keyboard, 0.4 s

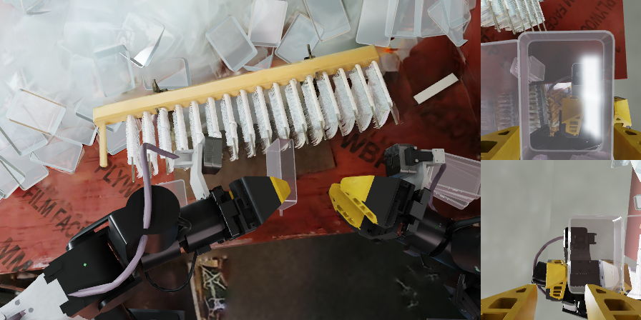R 58 656 185, -86 -33 40, -33 94 9, 33. L -35 663 183, 85 31 42, 36 -93 -6, 58. Camera 933, -11 94 33, 99 12 0

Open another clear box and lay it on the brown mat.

R> a32 r4 w12 k1 j2 x1 L> x14
